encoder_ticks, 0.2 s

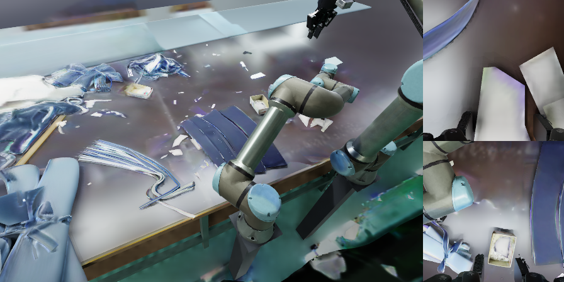R joints 85 -97 68 -70 -90 -4, 441 -200 527, 14 0 -99, 1 100 0, 32. L joints 23 -34 53 -109 -90 -160, 440 -406 12, 0 0 -100, -100 -7 0, 61. Camera -227 612 888, 61 -30 -74, -44 -90 0
3020,944,2826,1253,1026,2007,32,2306,1661,2647,809,1024,223,61

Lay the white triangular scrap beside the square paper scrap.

3020,944,2826,1253,1026,2007,32,2307,1635,2638,842,1024,223,62
